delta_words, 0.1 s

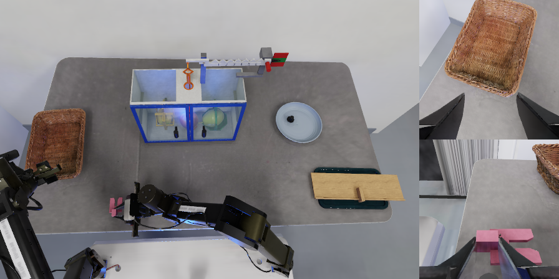R -262 926 152, -90 44 -7, -7 1 100, 21. L -460 752 232, -28 78 56, 89 0 45, 53. Camera 1002, 4 91 42, 100 -5 0

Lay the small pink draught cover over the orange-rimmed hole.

R right 21 up 52 away 35 tipaway 2 cw 9 tipright 4 close 21 L right 0 tipaway 0 close 1
